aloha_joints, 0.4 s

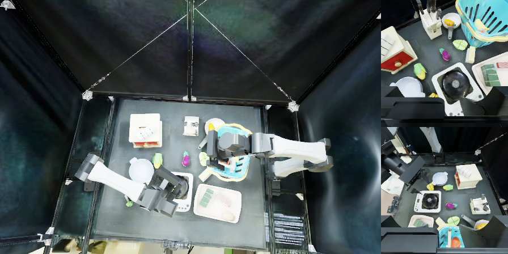R joints 0 76 85 -52 -1 1, 18 -121 276, 3 73 -69, 100 -6 -2, 74. L joints -28 117 105 -77 -39 -80, -89 73 136, 57 -27 -78, -52 -85 -9, 72. Camera -228 -36 1220, 37 0 -93, 2 -100 1
[-0.481, 2.035, 1.841, -1.353, -0.679, -1.391, 0.98, -0.007, 1.329, 1.484, -0.913, -0.019, 0.009, 1.00]

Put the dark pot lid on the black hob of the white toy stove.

[-0.484, 1.992, 1.872, -1.361, -0.684, -1.395, 1.00, -0.007, 1.329, 1.484, -0.913, -0.019, 0.009, 1.00]
